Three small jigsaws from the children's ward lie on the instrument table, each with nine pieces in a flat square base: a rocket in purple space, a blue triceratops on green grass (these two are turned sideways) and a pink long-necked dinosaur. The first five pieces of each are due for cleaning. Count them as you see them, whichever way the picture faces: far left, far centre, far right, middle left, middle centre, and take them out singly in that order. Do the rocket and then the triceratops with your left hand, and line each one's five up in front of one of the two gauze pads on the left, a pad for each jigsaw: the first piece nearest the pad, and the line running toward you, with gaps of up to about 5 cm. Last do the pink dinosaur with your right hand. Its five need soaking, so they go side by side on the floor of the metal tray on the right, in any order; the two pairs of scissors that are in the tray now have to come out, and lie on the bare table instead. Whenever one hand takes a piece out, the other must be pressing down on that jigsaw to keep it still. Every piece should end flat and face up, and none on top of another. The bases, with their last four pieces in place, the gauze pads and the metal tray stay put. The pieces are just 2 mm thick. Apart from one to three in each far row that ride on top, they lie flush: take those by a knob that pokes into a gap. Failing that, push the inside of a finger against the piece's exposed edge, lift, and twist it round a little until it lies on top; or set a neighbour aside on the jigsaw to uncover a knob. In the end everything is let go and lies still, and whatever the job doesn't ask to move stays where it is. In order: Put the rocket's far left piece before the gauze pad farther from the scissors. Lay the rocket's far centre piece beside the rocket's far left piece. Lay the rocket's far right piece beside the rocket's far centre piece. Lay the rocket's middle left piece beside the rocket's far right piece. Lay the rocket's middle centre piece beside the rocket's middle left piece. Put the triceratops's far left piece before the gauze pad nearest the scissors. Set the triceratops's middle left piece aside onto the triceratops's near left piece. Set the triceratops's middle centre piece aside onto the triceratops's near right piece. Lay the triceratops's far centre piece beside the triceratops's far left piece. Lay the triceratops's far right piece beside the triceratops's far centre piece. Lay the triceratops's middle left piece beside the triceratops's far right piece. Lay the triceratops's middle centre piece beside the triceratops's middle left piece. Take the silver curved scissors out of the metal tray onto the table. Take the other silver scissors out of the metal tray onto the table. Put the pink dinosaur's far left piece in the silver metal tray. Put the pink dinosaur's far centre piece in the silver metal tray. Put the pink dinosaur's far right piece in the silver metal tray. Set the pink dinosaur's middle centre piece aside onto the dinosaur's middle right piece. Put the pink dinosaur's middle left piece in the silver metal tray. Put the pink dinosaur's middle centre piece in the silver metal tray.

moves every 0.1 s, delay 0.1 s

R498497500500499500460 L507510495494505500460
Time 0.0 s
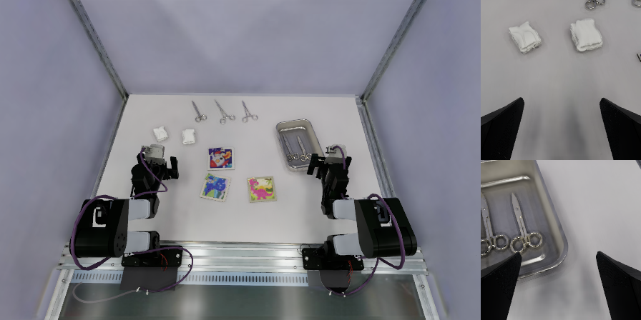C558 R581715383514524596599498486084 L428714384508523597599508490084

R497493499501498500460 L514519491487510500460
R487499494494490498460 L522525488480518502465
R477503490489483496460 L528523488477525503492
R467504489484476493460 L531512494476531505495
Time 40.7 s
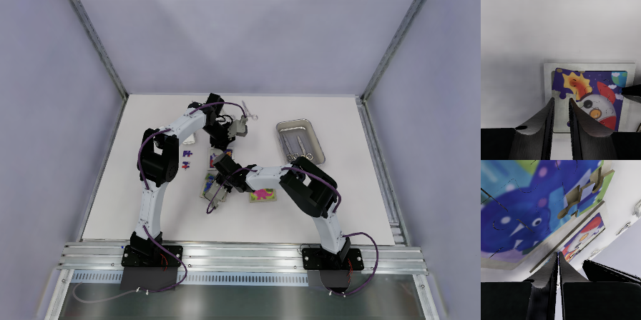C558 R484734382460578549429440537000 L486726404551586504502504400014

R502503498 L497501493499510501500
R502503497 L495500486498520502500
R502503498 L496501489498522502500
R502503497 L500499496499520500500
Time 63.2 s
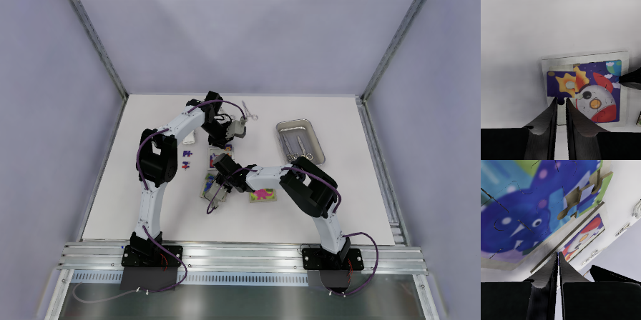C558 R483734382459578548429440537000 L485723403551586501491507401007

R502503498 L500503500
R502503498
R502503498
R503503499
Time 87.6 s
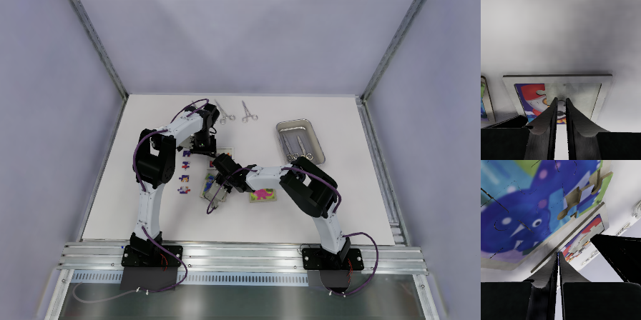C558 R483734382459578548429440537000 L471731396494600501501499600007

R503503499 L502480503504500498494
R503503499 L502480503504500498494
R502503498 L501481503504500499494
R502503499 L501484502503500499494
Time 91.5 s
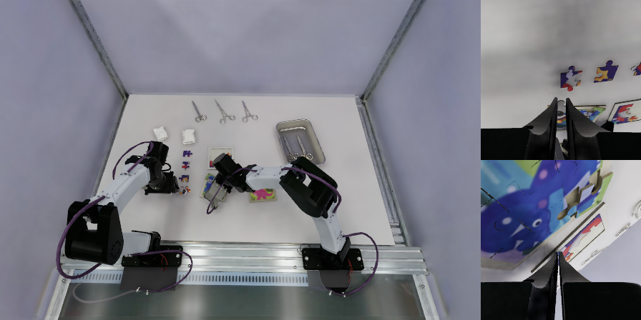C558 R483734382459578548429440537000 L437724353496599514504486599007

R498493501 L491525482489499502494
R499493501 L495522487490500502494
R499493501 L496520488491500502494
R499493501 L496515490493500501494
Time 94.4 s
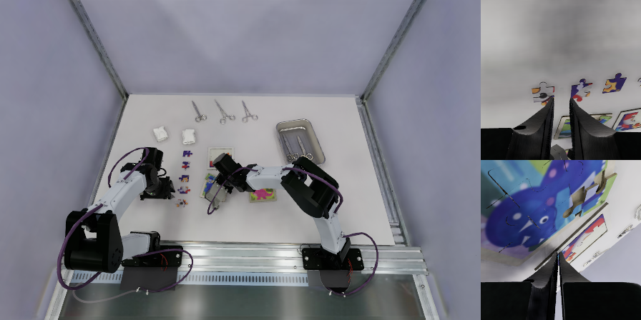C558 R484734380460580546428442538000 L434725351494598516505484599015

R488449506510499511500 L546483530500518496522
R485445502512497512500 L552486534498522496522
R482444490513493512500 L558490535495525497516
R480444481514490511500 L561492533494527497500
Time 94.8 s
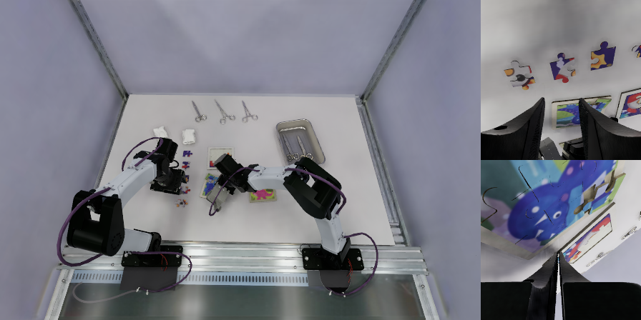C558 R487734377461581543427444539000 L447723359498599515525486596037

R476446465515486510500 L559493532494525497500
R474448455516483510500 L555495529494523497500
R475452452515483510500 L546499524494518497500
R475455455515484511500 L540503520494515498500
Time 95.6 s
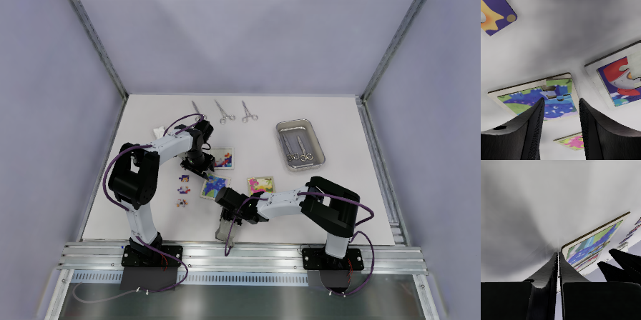C558 R486735346456584532415450516000 L467729374499600505550496586037

R481475506509498510500 L513493502499502497500
R482475507508499510500 L513491502500502497500
R482475507508499510500 L512492502500502497500
R482475507508499510500 L512492501500502497500
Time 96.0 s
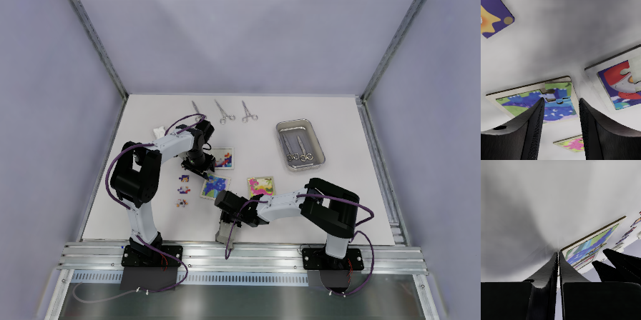C558 R486735345456584533415449514000 L468729374499600505550497586037

R482475507507499510500 L511494501500502497500
R482475507507499510500 L507497499
R483475507507499509500 L503499498
R484476508507499509500
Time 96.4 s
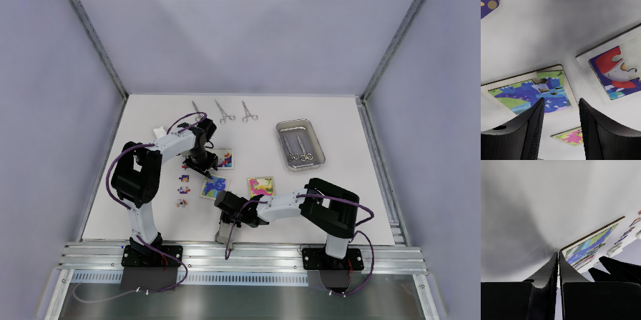C558 R485735345455583533415449513000 L471727374501600505552495585037

R486477507506500509500
R489480507505500508500
R492484506503501506500
R496491503501500503500
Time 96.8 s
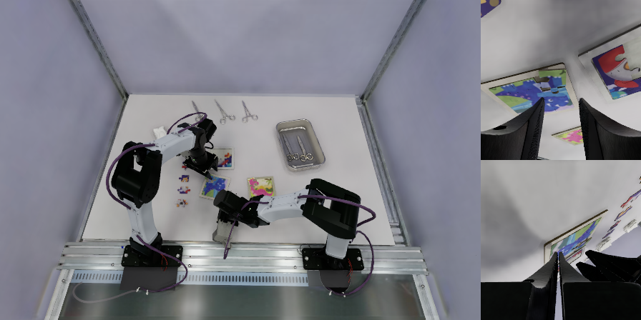C558 R482730346449578536419443510000 L471727374502600504552496585037

R499498501
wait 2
R499502501 L498500502500499500500
R498502501499501498500 L496500502501498500500
R496505501 L494503501500497500500
R495508501499500497500 L493506500499497501500
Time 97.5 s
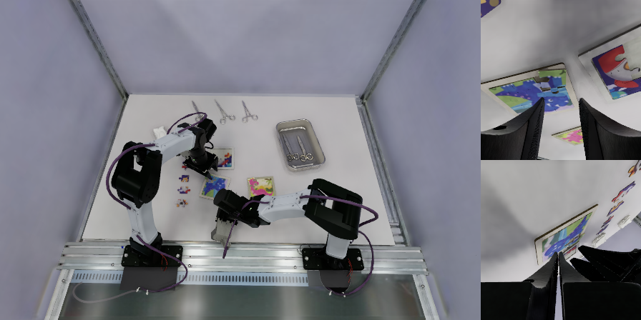C558 R481728347448577537420441509000 L471727374502600504552496585037

R497515500498500495500 L493510498497497501500
R501522499497500493500 L493515496496497502500
R503525498497500493500 L493517496495497502500
R505525497497500493500 L493517495495498502500
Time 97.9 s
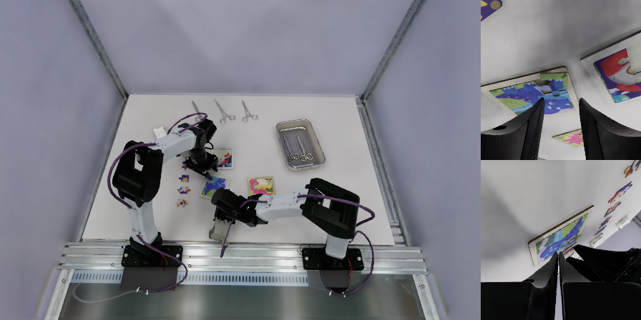C558 R479729347448577537420441509000 L470729374501600502552498586037

R504522498497500494500 L494514496496498502500
R504520498498500494500 L494511497497498501500
R503517498498500495500 L494507498498498501500
R503514498498500495500 L495505498
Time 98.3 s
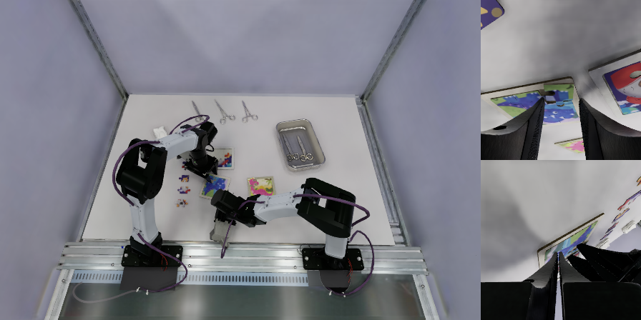C558 R480732347450579536418444510000 L470732373499600499552501586037

R503512498498500496500 L495504499
R503512498498500496500 L495504499
R502512498498500496500 L495504499
R502511498498500496500 L495504498
R502508499 L496504498
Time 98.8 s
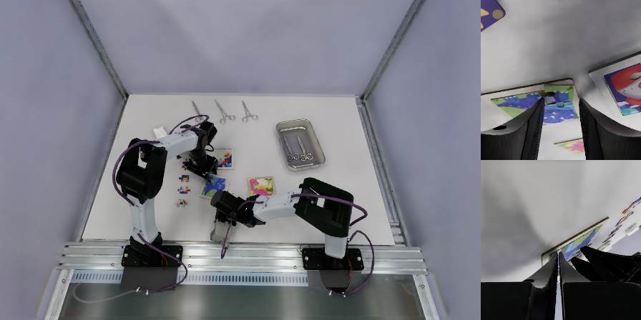C558 R480734347452580536417445510000 L469732373499600499551502586037

R503506498 L497504497
R504506498 L498504497
R504506498 L498504497
R504506498 L498504497
R504505498 L498504497
R504505498 L498504497
R504505498 L498504497
R504505498 L498504497
R504505498 L498504497
R504505498 L497504497
R504505498 L497504497
R503504499 L498504497
R503504499 L498504497
R502504499 L498504497
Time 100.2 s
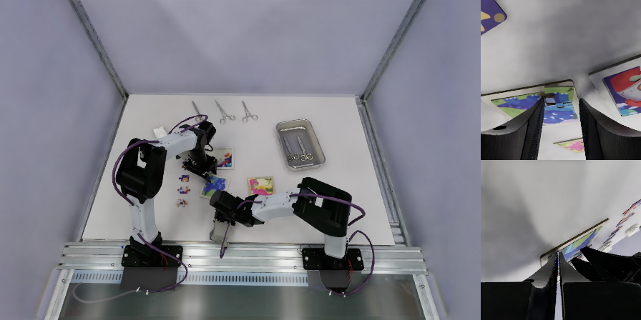C558 R480734347452580536417446510000 L469733373500600498551501586037

R502504499 L497504497499499501481
R502503499 L498503497499500501481
R502503499 L497504497499500502486
R502504499 L497504497500500502492
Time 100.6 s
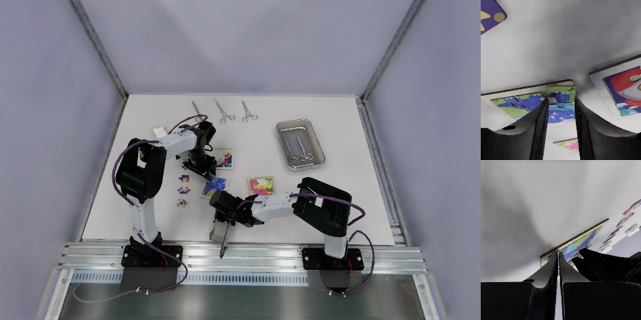C558 R480734347452580536417446510000 L469733373500600498550501586027

R502504499 L497504497500500502492
R502503499 L497504497500500502492
R502504499 L499495501502500500490
R502503499 L501485504505500498490
R502504499 L502478505507500498490
R502504499 L502471507509500497490
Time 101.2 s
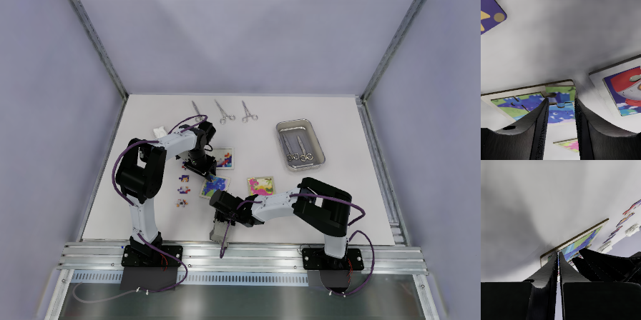C558 R480734347452580536417446510000 L469732373501600499550501586027

R502503499 L503472508509500497490
R502503499 L503475507508500497490
R502503499 L502481506506500498490
R502503499 L501485504505500498490
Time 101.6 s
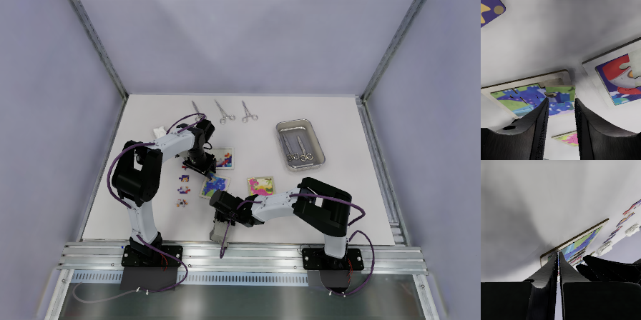C558 R480734347452580536417446510000 L470729374502600502550497586027

R502503499 L501486504504500499490
R502503499 L501486504504500499490
R502503499 L502486505504500499490
R502503499 L501488504504500499490
R502503499 L501492503
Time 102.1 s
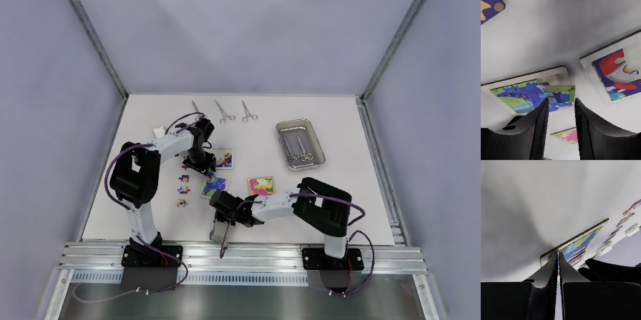C558 R480734347452580536417446510000 L470727374503600505550494586027

R502503499 L501497502
R502503499
R502503499
R502503499
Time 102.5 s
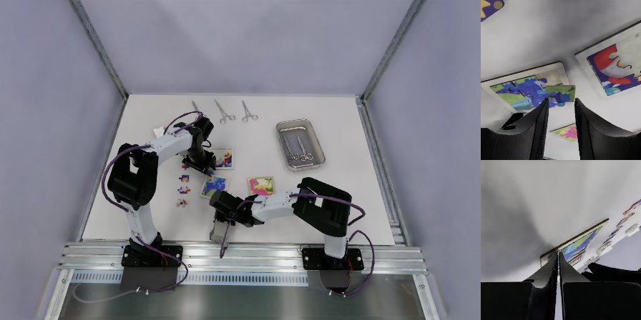C558 R480734347452580536417446510000 L470725375504600507550492586027

R502503499 L495500504
R502503499 L490499506
R502503499 L479498512500497500490
R502503499 L470498516500496500490
R502503499 L460498521500494500490
R502503499 L453499523499493500490
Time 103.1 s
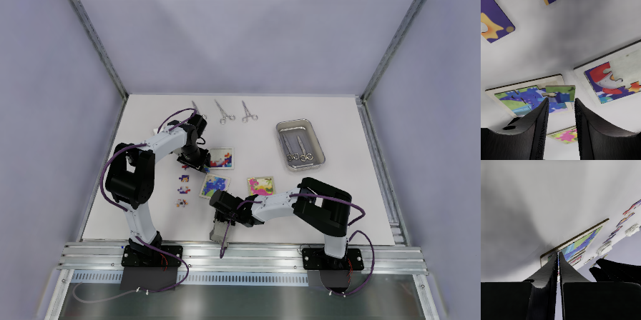C558 R480734347452580536417446510000 L463725378503600507545492589027

R502503499 L445500526498491501490
R502503499 L440503528497489501490
R502503499 L436507528495487501490
R502503499 L435510527493487501490
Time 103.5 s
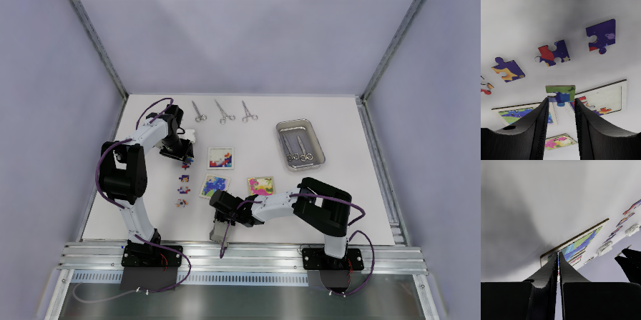C558 R480734347452580536417446510000 L443722390501600509529491595027

R502503499 L436511526493487501490
R502503499 L438511526493487500490
R502503499 L445512523493489500490
R502503499 L452513521494490500490
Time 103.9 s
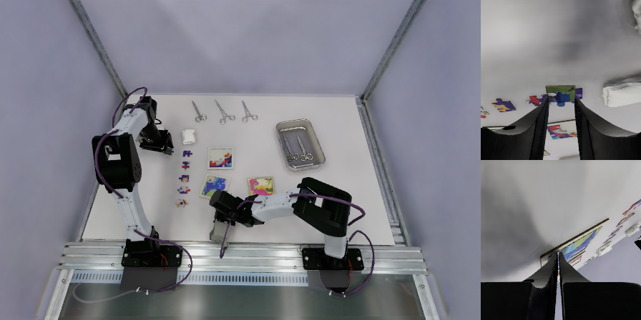C558 R480734347452580536417446510000 L424723399499600507513493599027

R502503499 L464516516494493499490
R502503499 L473519513495495499490
R502503499 L485523506494498499490
R502503499 L493525501494500499490
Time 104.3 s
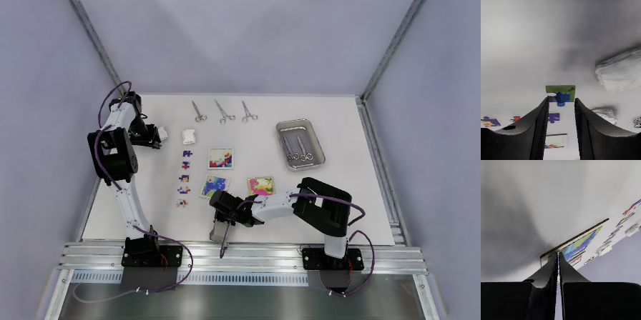C558 R480734347452580536417446510000 L411726407498600505503495600027

R502503499 L499524497494501498490
R502503499 L501522496494501498490
R502503499 L500519496495501499490
R502503499 L500517497496501499490
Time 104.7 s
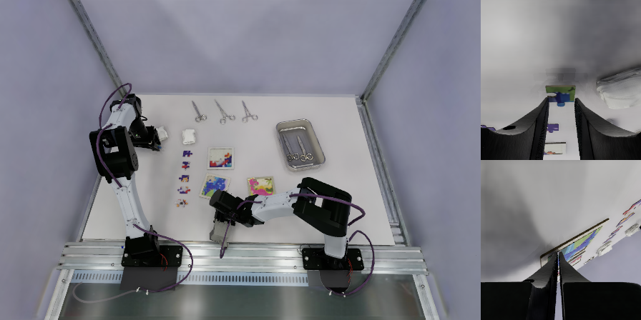C558 R480734347452580536417446510000 L411730407499600501502499600027

R502503499 L500514497496501499490
R502503499 L500513498497502499490
R502503499 L500512498497501499490
R502503499 L500511498497501499490
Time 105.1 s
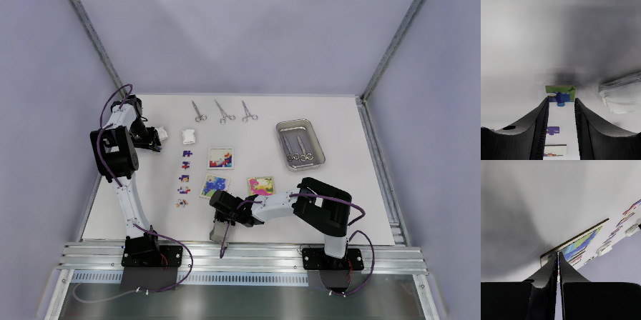C558 R480734347452580536417446510000 L411731407499600500502500600027

R502503499 L500511498497501499490
R502504499 L500511498497502499490
R502503499 L500510498498501499490
R502503499 L500506498
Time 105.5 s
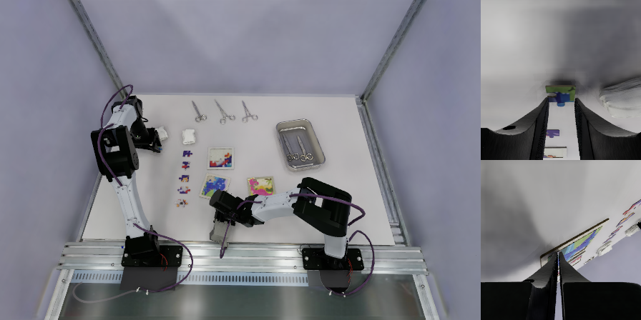C558 R480734347452580536417446510000 L411733406499600498503502600027

R502503499
R502503499
R502503499
R502503499 L500500500500500500514
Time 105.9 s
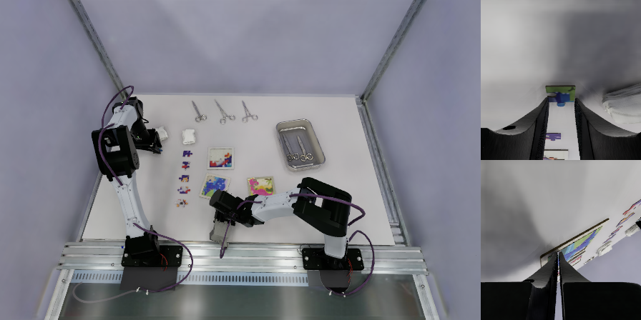C558 R480734347452580536417446510000 L411733406500600498503502600027

R502503499 L500500501500499500510
R502503499 L500493503502499501508
R502503499 L500487504504500501500
R502503499 L500481505505500501500
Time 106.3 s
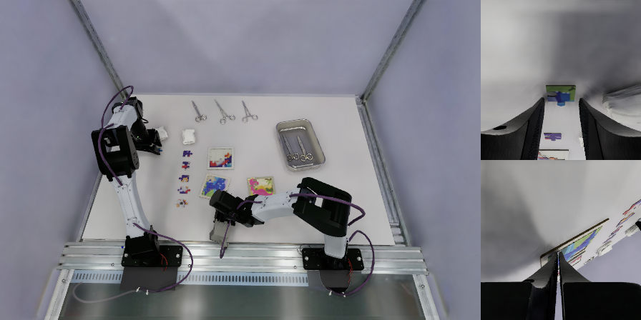C558 R480734347452580536417446510000 L411733406500600498503502600037

R502503499 L499475507507500502500
R502503499 L499469508509500502500
R502503499 L499463509510500502500
R502503499 L504462506511509504500
R502503499 L509466503511519505500
R502503499 L519473497510529506500
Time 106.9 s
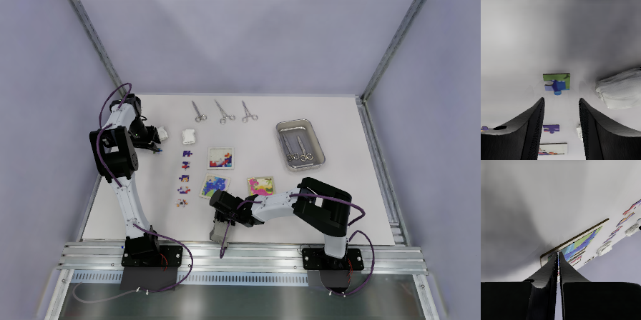C558 R480734347452580536417446510000 L411728407499600503506497600037

R502503499 L528480490508536507500
R502503499 L540484485507543508478
R502503499 L547485483507547508478
R502503499 L550485481508549508484
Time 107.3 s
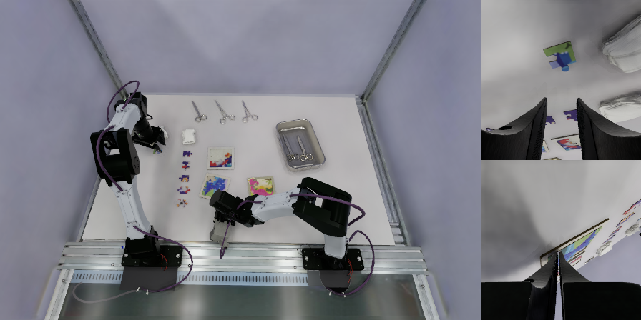C558 R480734347452580536417446510000 L420725402497600507543495590016

R502503499 L551485480508550508500
R502503499 L552486478509550507500
R502503499 L552488478509549507500
R502503499 L553490476508549506500
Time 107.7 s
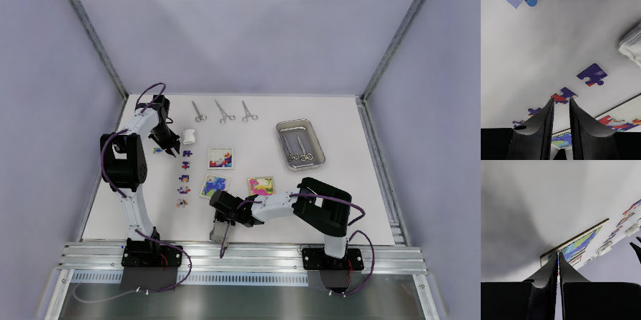C558 R480734347452580536417446510000 L437723394497599512580495559015

R502503499 L553491477508549505500
R502503499 L553493476508548504500
R502503499 L553495474507547503500
R502503499 L549497474506543502500
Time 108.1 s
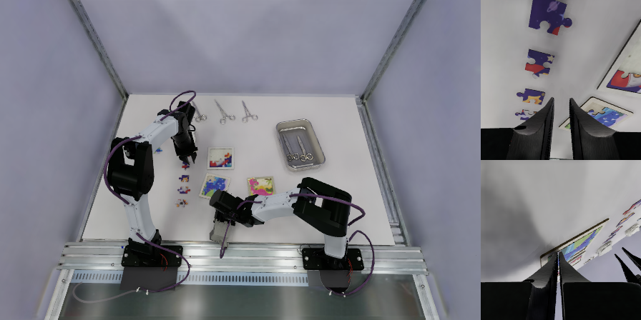C558 R480734347452580536417446510000 L454723384500599514599498516015

R502503499 L546498476505539501500
R502503499 L539501479503531500500
R502503499 L533504480502524500500
R502504499 L523508485500515500500
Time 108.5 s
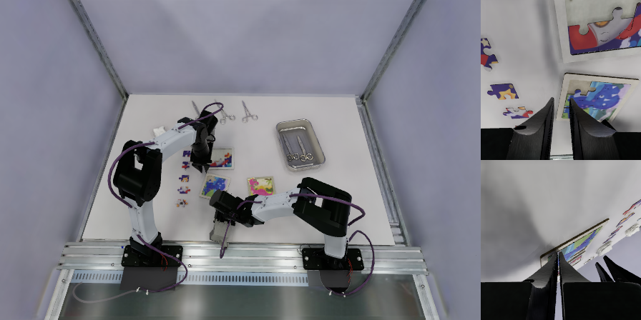C558 R480734347452580536417446510000 L467725376503599514598500481015

R502503499 L514513488498508501500
R502503499 L508511493498503500500
R502503499 L505510495
R502503499 L504508497
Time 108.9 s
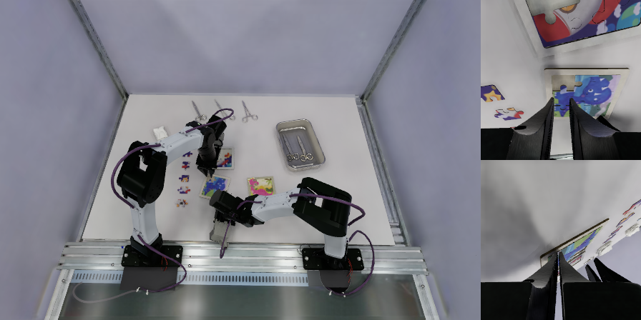C558 R480734347452580536417446510000 L470726374502599512597501475015

R502503499 L504506497
R502503499 L504506497
R502503499 L504505497
R502503499 L504505498
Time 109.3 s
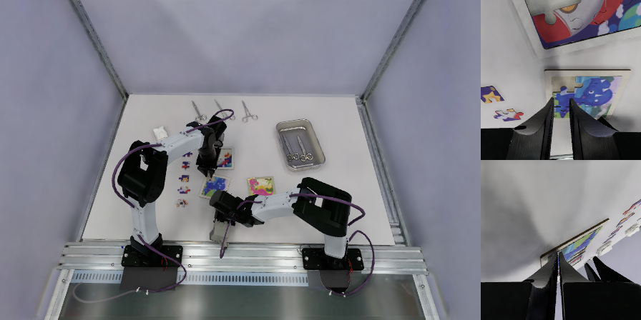C558 R480734347452580536417446510000 L470727374502599512597501475015

R502503499 L503503499
R502503499 L502502500
R502503499 L502501499
R502503499
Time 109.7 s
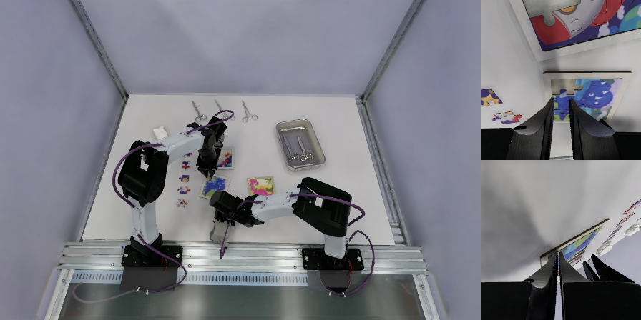C558 R480734347452580536417446510000 L470728374503599512597500474015

R502503499
R502503499
R502503499 L501500499
R502503499 L502500500
R502503499 L503503500499500501500
R502503499 L503506499
R502503499 L502509499498501502500
R502503499 L500509499497500502500
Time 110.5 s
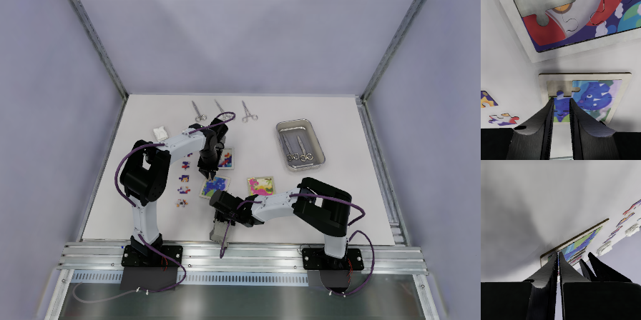C558 R480734347452580536417446510000 L471730373502599510596500474015

R502503499 L499510500497500502500
R502503499 L498510500497500502500
R502503499 L499506501
R502503499 L499505501
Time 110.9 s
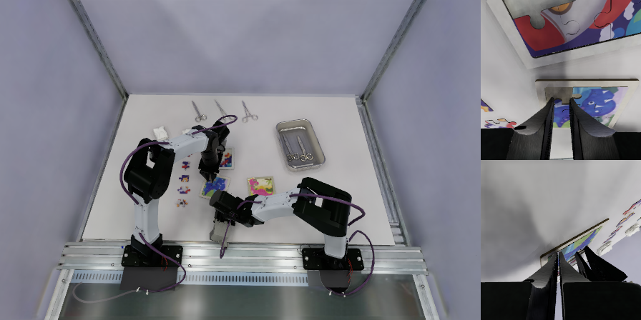C558 R480734347452580536417446510000 L471733372500600507596501473015

R502503499 L499505501
R502503499 L499505501
R502503499 L499505501
R502503499 L499505501
R502503499 L499505501
R502503499 L499505501
R502503499 L499505501
R502503499 L499505501
R502503499 L500502501
R502503499 L501499501501500500500
R502503499 L502494502502500499500
R502503499 L502488503504500498500
R502503499 L503483505505500497500
R502503499 L503478506507500496500
R502503499 L504473507508500495500
R502503499 L505468508510500494500
R502503499 L504464508510500494500
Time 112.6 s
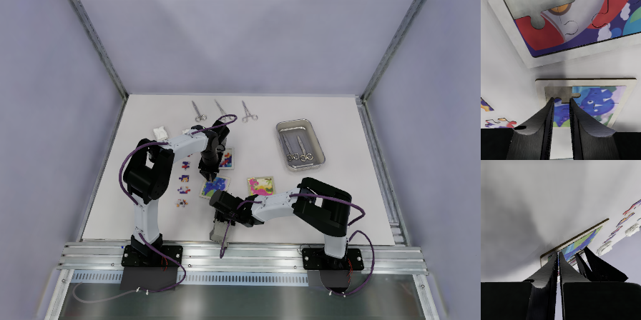C558 R480734347452580536417446510000 L471731372501600509596501473015

R502503499 L503462508511500494500
R502503499 L501478505506500497500
R502503499 L499492503502500500500
R502503499 L498504500499500501500
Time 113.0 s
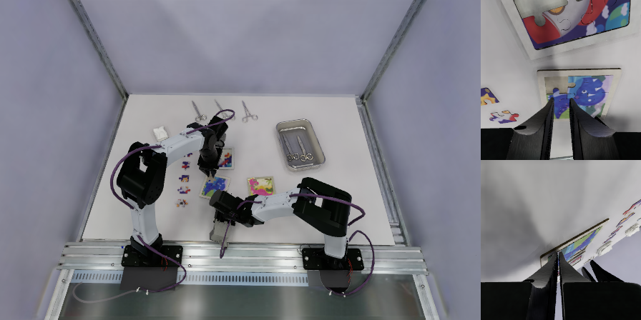C558 R480734347452580536417446510000 L472726374505599514596499473015

R502503499 L497510499497499502500
R502503499 L497508500497499502500
R502503499 L498504501
R502504499 L499497502
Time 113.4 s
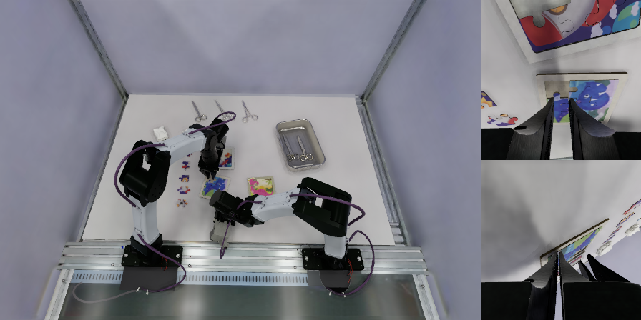C558 R480734347452580536417446510000 L471730373503599510596500473015

R502503499 L500493503
R502503499 L500493503
R502503499 L500493503
R502503499 L500493503
R502503499 L501493502
R502503499 L501493502
R502503499 L501494502
R502503499 L501494503
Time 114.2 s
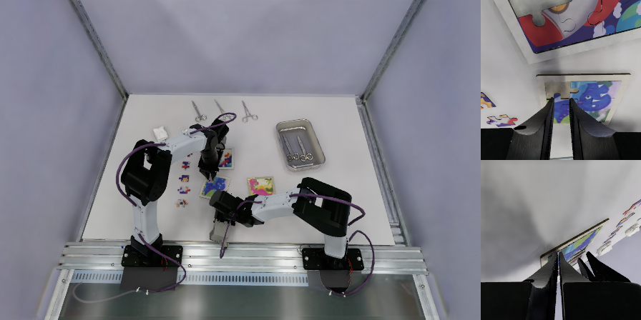C558 R480734347452580536417446510000 L471730372502599510596500473015

R502503499 L501495503
R502503499 L501495502
R502503499 L501496501
R502503499 L500497500
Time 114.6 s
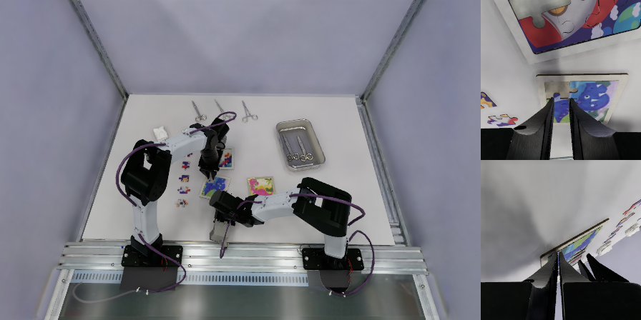C558 R480734347452580536417446510000 L472729373503599510596500473015

R502503499 L500497501
R502503499
R502503499
R502503499
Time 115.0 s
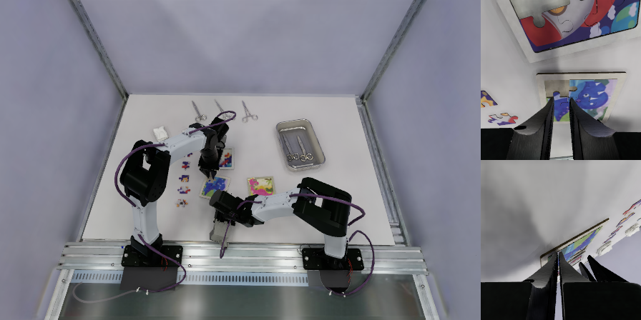C558 R480734347452580536417446510000 L472728373503599511596500473015

R502503499
R502503499 L499501499500498500500
R502503499 L498501499500496500500
R502504499 L496502499499496501500
R502503499 L495504498498496501500
R502503499 L494507497498498501500
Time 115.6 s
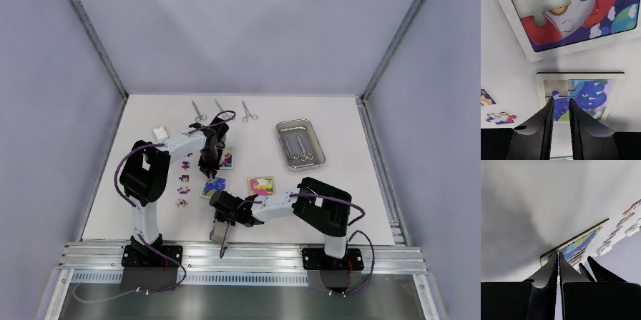C558 R480734347452580536417446510000 L472728373503599511597500476015

R502503499 L494509497497499502500
R502503499 L494510497497499502500
R502503499 L494511497497499502500
R502503499 L494511497497499502500
R502503499 L494510497497499502500
R502503499 L494510497497499502500
R502503499 L494510497497499502500
R502503499 L494510497497499502500
R502503499 L495510497497499502500
